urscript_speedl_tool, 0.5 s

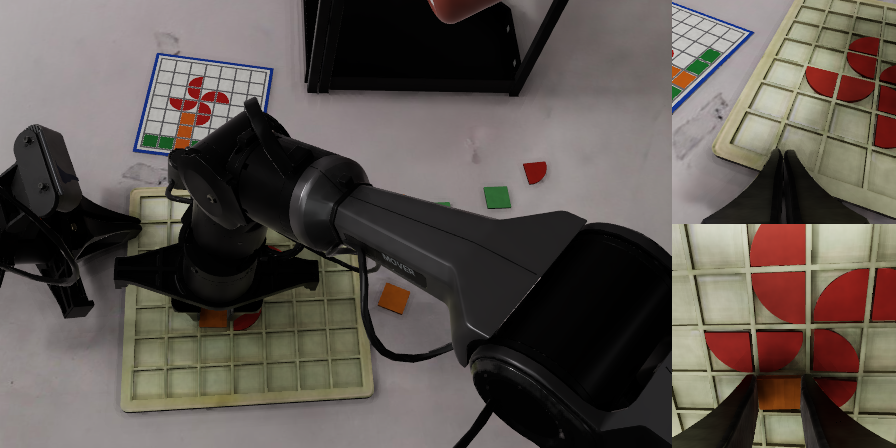R -43 681 263, -9 100 -1, 99 9 6, 23. L -131 687 337, 76 56 33, 40 -1 -92, 0. Camera 702, 9 89 45, 100 -10 0

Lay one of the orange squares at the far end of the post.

speedl(in_tool([-0.009, 0.003, 0.002, -0.01, -0.04, 0.01]), a=5) # right
rq_move(217) # right
speedl(in_tool([0.000, 0.000, 0.000, 0.00, 0.00, 0.00]), a=5) # left
rq_move(255) # left
